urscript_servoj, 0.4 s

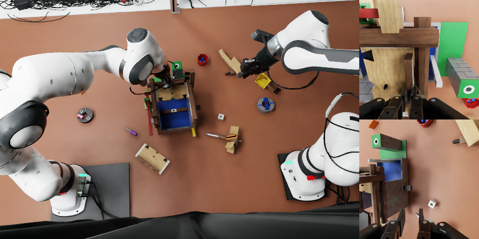R joints 68 -33 -41 -153 10 140 17, 352 -259 272, -4 50 -87, 7 -86 -50, 25. L joints -45 9 -6 -124 -17 144 -132, 380 46 192, 2 -27 -96, 100 7 0, 11. Camera -165 28 1171, 35 -1 -94, -6 -100 -1
servoj([1.1817, -0.5773, -0.7205, -2.6716, 0.1709, 2.4471, 0.3041]) # right
rq_move(182) # right
servoj([-0.7867, 0.1653, -0.1111, -2.1567, -0.2975, 2.5195, -2.2954]) # left
rq_move(224) # left

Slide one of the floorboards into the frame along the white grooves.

servoj([-0.7866, 0.1666, -0.1097, -2.1557, -0.2980, 2.5197, -2.2938]) # left
rq_move(192) # left
